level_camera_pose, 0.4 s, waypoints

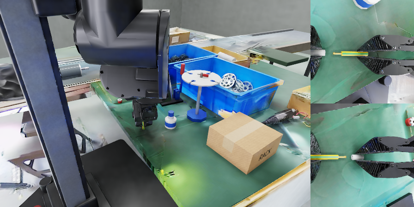R -48 506 694, -10 82 56, 99 0 17, 7. L -61 508 777, 10 82 -57, -98 0 -18, 10. Camera 523, 0 50 86, 100 0 0
R488627424490582556599500517007 L485627444510582443402500482010

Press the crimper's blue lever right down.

R488627424491582557599500516000 L484627445510582444402500483022
